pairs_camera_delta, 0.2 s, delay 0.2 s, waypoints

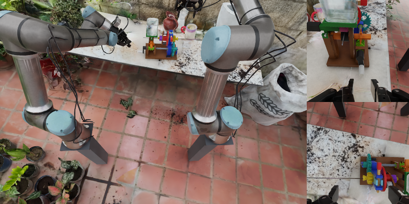R 191 -503 1019, -5 50 86, -100 -1 -6, 87. L -164 -397 1171, 67 36 65, 2 86 -50, 34. Camera 944, 2 -50 -87

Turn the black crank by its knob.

R: position x=+1 y=+0 z=+0 grip=+1 | L: position x=-1 y=-2 z=-4 rotation rx=+0.0 ry=+0.1 rz=+0.0 grip=-1
